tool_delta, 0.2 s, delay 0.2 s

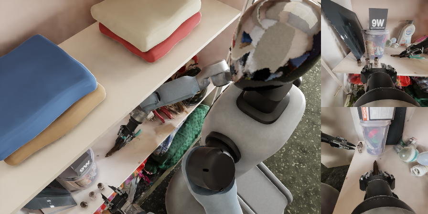R -221 1113 502, -56 63 -54, -69 0 72, 27. L -244 1075 275, -69 46 56, 63 0 78, 41. Camera 1124, 0 83 56, 100 0 0

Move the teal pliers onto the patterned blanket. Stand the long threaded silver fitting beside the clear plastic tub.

R500500500500500500473 L500501478500500500501
